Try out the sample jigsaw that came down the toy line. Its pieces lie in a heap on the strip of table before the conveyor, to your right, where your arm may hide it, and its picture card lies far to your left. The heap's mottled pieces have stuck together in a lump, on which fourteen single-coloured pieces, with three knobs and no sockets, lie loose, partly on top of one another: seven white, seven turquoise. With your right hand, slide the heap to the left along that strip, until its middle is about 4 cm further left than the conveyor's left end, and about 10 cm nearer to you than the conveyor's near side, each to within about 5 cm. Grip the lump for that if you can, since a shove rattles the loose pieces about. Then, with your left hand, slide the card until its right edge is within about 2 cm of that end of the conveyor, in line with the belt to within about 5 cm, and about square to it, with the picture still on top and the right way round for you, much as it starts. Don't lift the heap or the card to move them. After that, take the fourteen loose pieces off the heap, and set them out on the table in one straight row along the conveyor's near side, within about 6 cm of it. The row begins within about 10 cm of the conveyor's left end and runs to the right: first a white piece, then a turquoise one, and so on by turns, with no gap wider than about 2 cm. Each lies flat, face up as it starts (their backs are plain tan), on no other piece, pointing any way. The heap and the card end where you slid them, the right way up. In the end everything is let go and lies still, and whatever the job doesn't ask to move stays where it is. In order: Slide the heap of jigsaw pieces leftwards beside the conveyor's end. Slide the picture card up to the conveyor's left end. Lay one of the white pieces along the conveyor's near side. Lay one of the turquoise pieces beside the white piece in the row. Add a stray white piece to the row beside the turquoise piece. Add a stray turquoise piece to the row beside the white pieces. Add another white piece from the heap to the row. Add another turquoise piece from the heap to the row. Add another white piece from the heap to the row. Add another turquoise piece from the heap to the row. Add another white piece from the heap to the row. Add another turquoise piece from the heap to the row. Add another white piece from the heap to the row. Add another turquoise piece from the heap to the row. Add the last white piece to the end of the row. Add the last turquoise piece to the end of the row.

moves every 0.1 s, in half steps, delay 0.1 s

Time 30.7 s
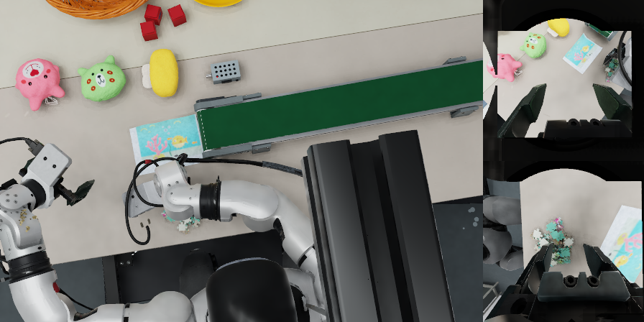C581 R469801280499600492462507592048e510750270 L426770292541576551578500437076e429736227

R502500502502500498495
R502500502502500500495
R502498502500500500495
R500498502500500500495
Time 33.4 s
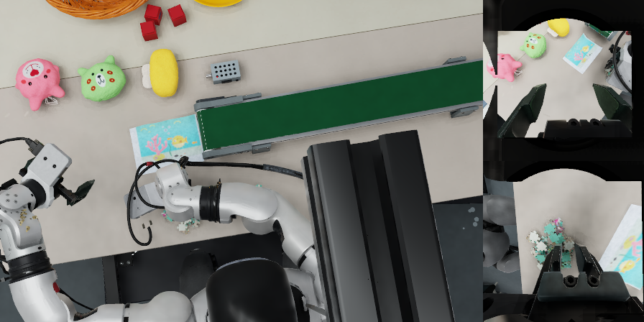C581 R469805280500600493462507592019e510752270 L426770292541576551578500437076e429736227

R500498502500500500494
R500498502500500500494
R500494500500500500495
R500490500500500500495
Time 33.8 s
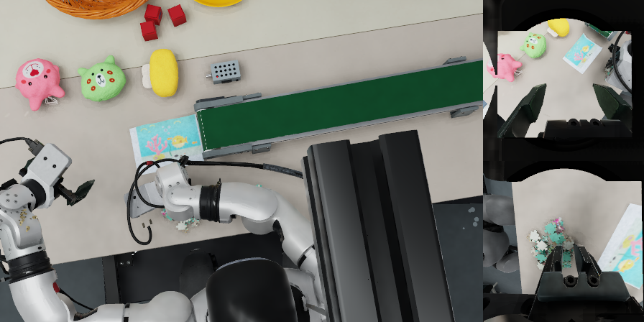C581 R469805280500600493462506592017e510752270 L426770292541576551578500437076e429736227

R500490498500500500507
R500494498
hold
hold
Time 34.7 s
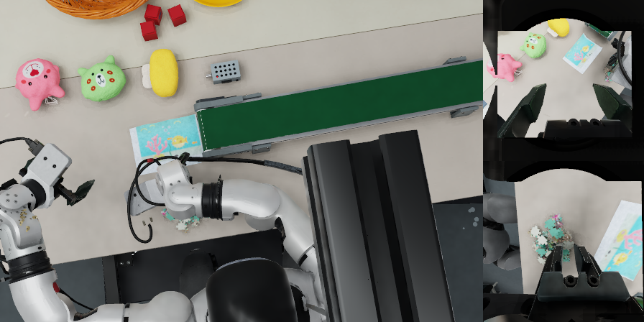C581 R471801281500600494462505593017e513750272 L426770292541576551578500437076e429736227

R592504539
R592518535504494499500
R566526525504494501500
R538526515506492501500
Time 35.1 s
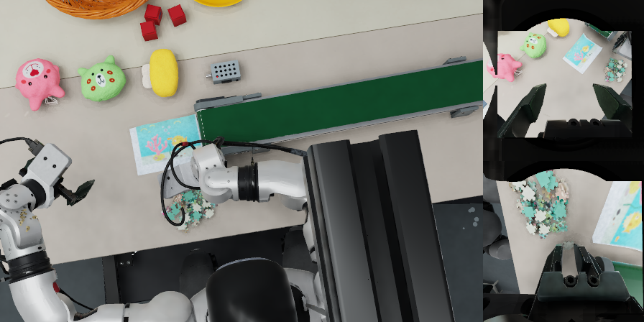C581 R487802290501600497465504594017e527751280 L426770292541576551578500437076e429736227

R513520507503494503500
R507514506
R500508502
R500504502
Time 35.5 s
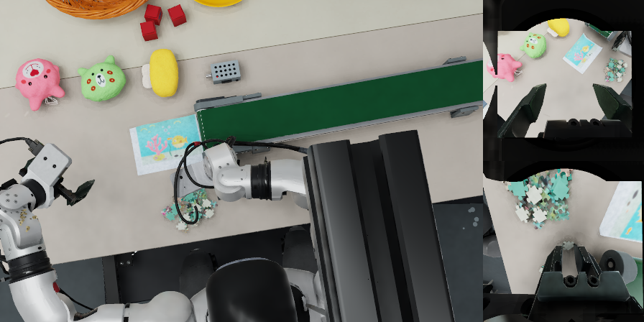C581 R491806291501600498462502593017e532754281 L426770292541576551578500437076e429736227

hold
hold
R498500502502500500514
R498500502502500500512
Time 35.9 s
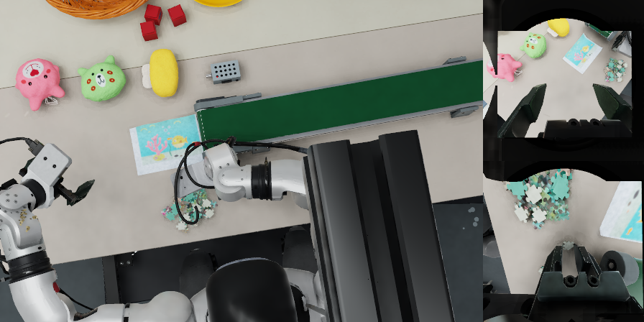C581 R491806291501600498462502593020e532754281 L426770292541576551578500437076e429736227

R500500502502500500506
hold
hold
hold
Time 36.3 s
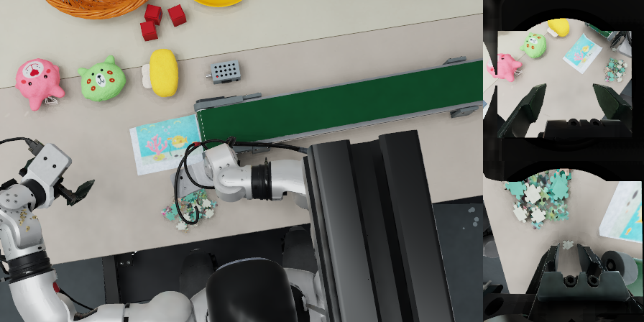C581 R491806291501600499462501592029e532754281 L426770292541576551578500437076e429736227

hold
R495488495498496502500
R492478492498492502500
R458466468497476505500
R429462443494460509500
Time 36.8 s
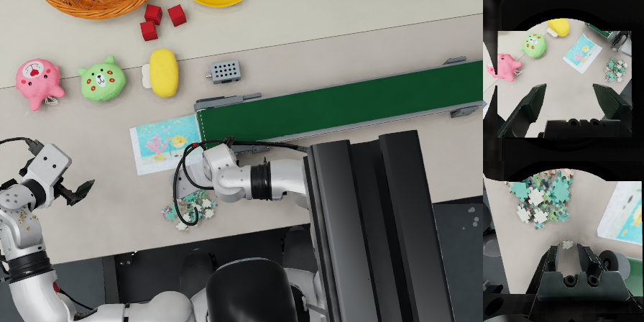C581 R489804291500600500459500591029e530753281 L426770292541576551578500437076e429736227

R405476421493450511500
R400490416491448510500
R424504438494460509500
R448510459494470507500
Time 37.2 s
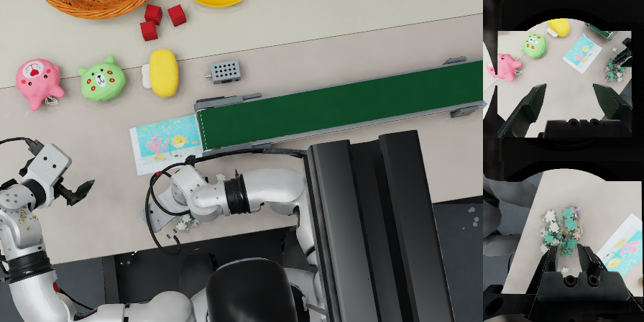C581 R473800277494600495433499575029e521751277 L426770292541576551578500437076e429736227

R477508484497484503500
R491504494498494502500
hold
hold
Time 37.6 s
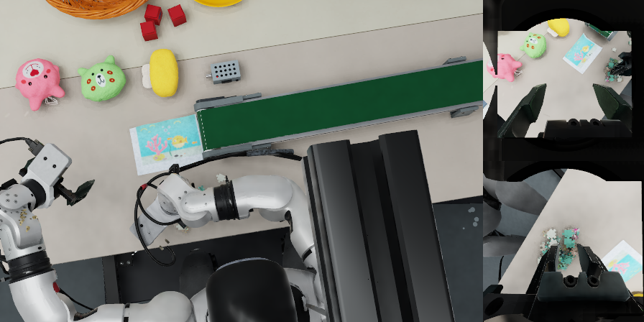C581 R468801273492599493426499568029e517752275 L426770292541576551578500437076e429736227

hold
R500514502500502500500
R497524503502504500500
R498526502
R498518500
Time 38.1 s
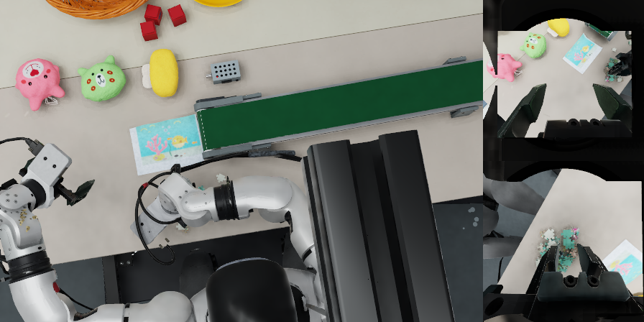C581 R468803274491599493428498569029e517753275 L426770292541576551578500437076e429736227

R500508500
R500504500
hold
hold
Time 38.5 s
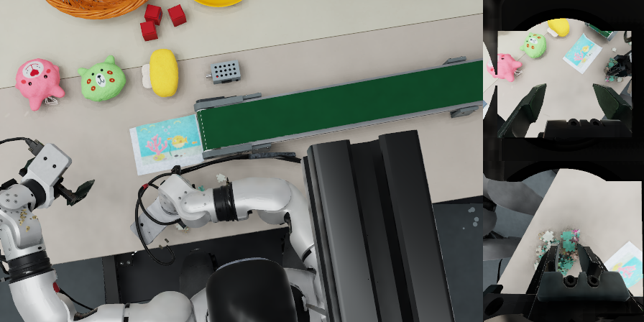C581 R468804274491599494428498569029e516754274 L426770292541576551578500437076e429736227

R500502498500498500495
R500502498500498500495
R500500498500498500494
R500500500500500500494
R500500498500500500494
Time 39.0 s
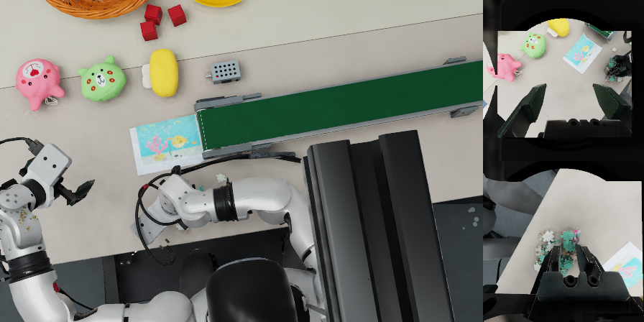C581 R468805274492599494428498569022e516754274 L426770292541576551578500437076e429736227

R500500500500500500494
R500500500500500500494
R500500500500500500494
R500494500500500500495
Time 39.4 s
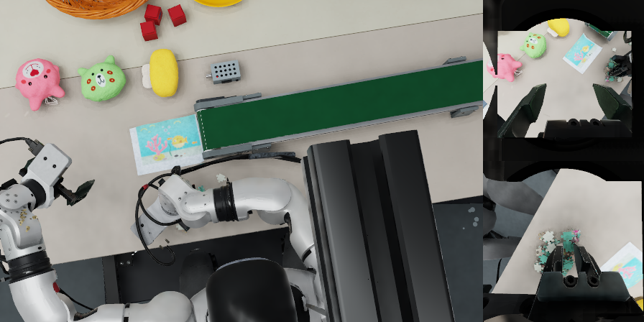C581 R468805273491599494428498569016e516754274 L426770292541576551578500437076e429736227

R500490500500500500495
R498490500500500500507
R500492502
R500496502
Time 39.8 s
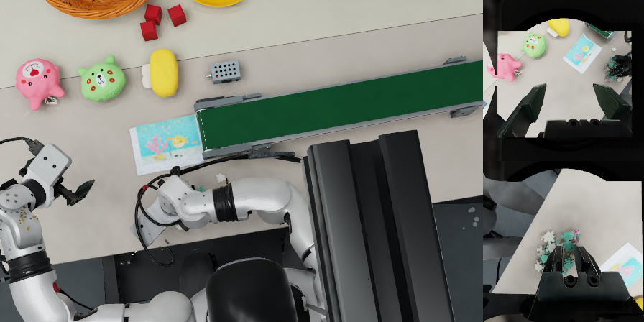C581 R467804273491599494427498569016e516753274 L426770292541576551578500437076e429736227

R500496502
R500496502
R500496502
hold
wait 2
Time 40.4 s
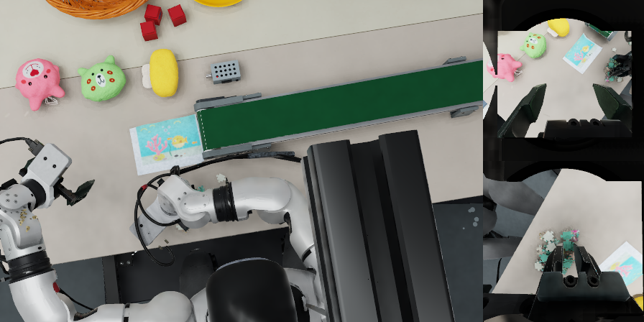C581 R467803273491599494427498569016e517753274 L426770292541576551578500437076e429736227

hold
R503490503
R507478506
R532478520503500497500
R556484533503498495500
R590494553504498493500
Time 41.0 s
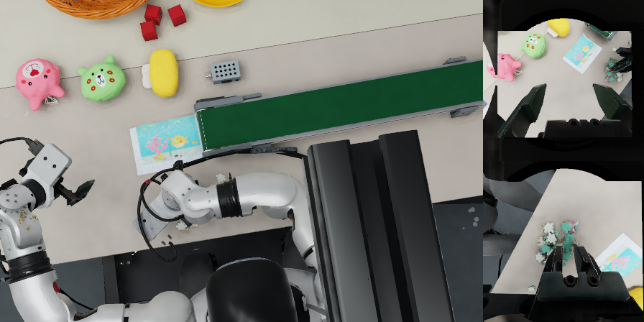C581 R471800277492600496428497570016e520751277 L426770292541576551578500437076e429736227

R609500562502496492500
R604512555502494492500
R587520542502490492500e571486514
R555528527501490494500e540492505
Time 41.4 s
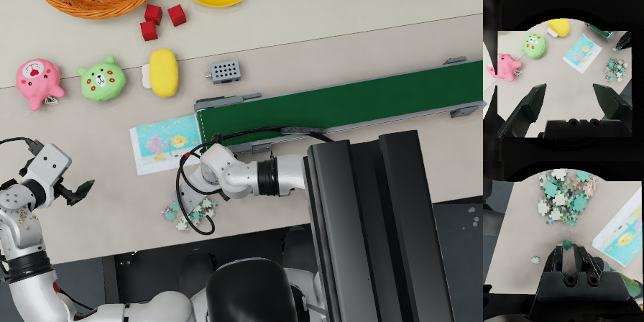C581 R490801289497600499430499571016e535749283 L426770292541576551578500437076e429736227

R537530519501494494500
R513524505
R511520507
R505512503
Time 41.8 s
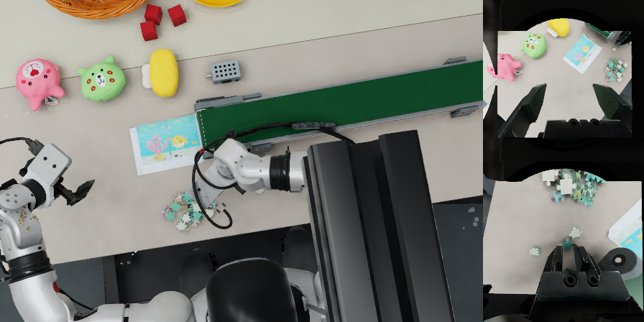C581 R496805292501600499427501568016e540749283 L426770292541576551578500437076e429736227

R503508503
R502504502
R501504504
R501502504500500500514
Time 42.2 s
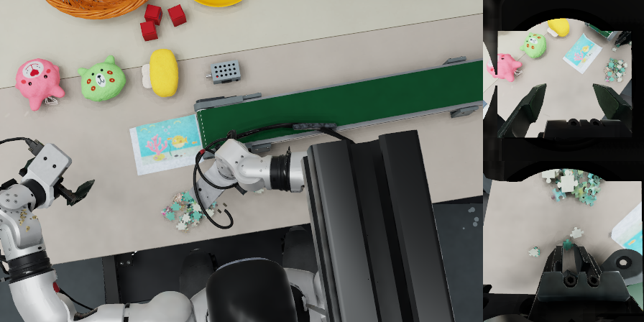C581 R496806292501600499427501568016e540749283 L426770292541576551578500437076e429736227

R502502502500500500513
R502502500500500500507
hold
hold
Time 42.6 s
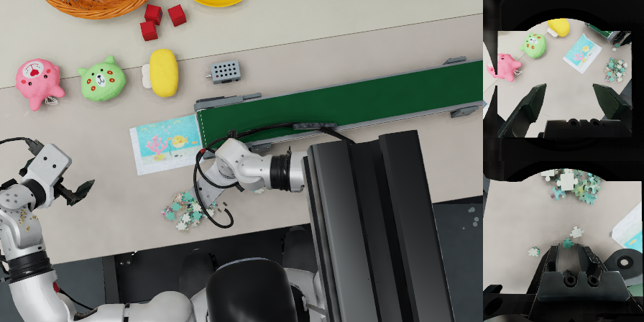C581 R496806293501600499427501569028e540749283 L426770292541576551578500437076e429736227

hold
R502488498
R505478497500502500500
R522476484500508500500
R539480472500512500500
R554488461500514500500
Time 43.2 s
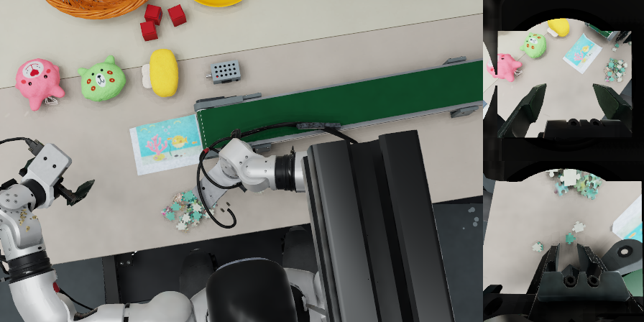C581 R500803292501600500429500571028e543748283 L426770292541576551578500437076e429736227

R558494454500514500500
R543496463500510502500
R529496472500508502500
R512498484
